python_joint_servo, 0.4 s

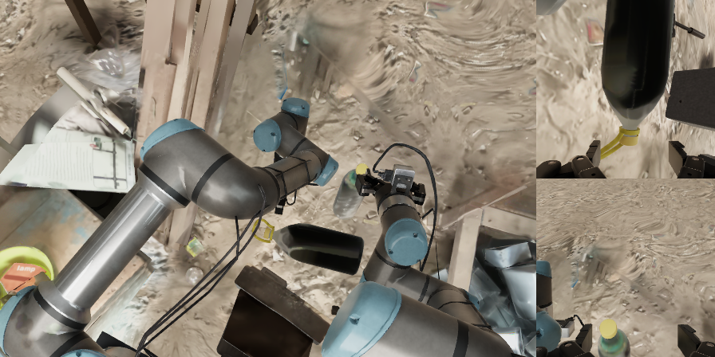R joints 92 -50 117 -199 -77 170, 673 -54 463, 65 25 -72, 31 -95 -4, 87. L joints 76 -11 61 -102 -109 245, 588 174 137, -64 -18 -75, -71 -24 66, 73. Camera 156 -6 1675, 30 15 -94, 45 -89 0
right.servo_j([1.603, -0.874, 2.034, -3.475, -1.341, 2.967])
right.gripper.move(0.087)
left.servo_j([1.334, -0.196, 1.066, -1.786, -1.896, 4.275])
left.gripper.move(0.073)

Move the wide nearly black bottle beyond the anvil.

right.servo_j([1.630, -1.181, 1.869, -2.625, -1.493, 2.960])
right.gripper.move(0.088)
left.servo_j([1.336, -0.119, 1.004, -1.731, -1.900, 4.376])
left.gripper.move(0.072)
